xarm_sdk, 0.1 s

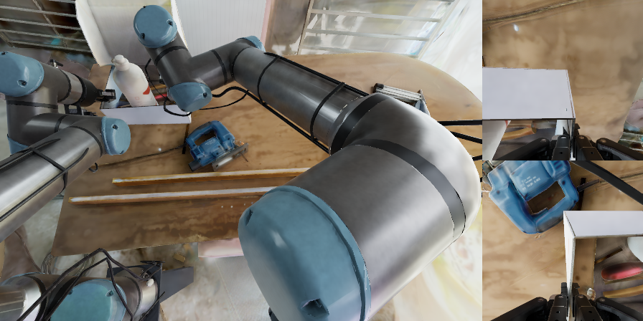R 600 103 208, 38 -1 -93, 4 100 1, 7. L 573 355 201, 53 -1 -85, 1 100 0, 5. Camera 78 -9 766, 40 -7 -91, -9 -100 4
right.set_servo_cartesian([599.6, 103.3, 208.2, 179.5, 22.2, 177.7])
right.set_gripper_position(67)
left.set_servo_cartesian([572.9, 355.0, 200.6, -179.7, 32.1, 179.4])
left.set_gripper_position(46)

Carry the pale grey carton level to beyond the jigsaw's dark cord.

right.set_servo_cartesian([601.9, 128.2, 206.2, 179.9, 21.8, 178.3])
right.set_gripper_position(0)
left.set_servo_cartesian([573.3, 380.1, 198.6, -179.8, 31.6, 179.9])
left.set_gripper_position(4)
